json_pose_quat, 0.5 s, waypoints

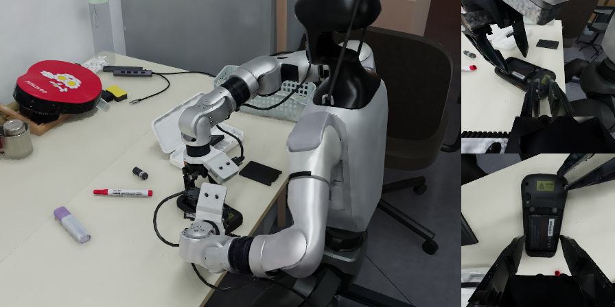R 237 103 45, -12 2 -99, 28 96 -1, 55. L 170 151 50, 17 -91 -37, -98 -19 1, 11. Camera -245 934 828, 37 -73 -58, -89 -45 0
{"right": {"position": [0.237, 0.103, 0.045], "rotation": [0.062, -0.140, -0.988, -0.004], "gripper": 0.055}, "left": {"position": [0.170, 0.151, 0.050], "rotation": [0.361, 0.638, -0.525, 0.432], "gripper": 0.011}}

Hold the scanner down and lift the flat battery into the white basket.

{"right": {"position": [0.240, 0.104, 0.030], "rotation": [0.062, -0.150, -0.987, -0.008]}, "left": {"position": [0.168, 0.152, 0.028], "rotation": [0.359, 0.646, -0.523, 0.425], "gripper": 0.010}}
